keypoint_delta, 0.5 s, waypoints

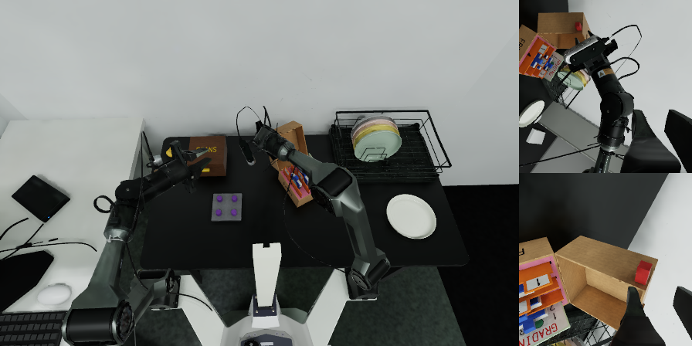R 18 861 646, 3 83 56, -41 -50 76, 33. L -156 654 444, 66 27 70, -17 -85 49, 23. Camera 1078, -1 86 51, 100 1 0

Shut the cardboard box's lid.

R492510509511500497503498503 L500500500499496503501504498
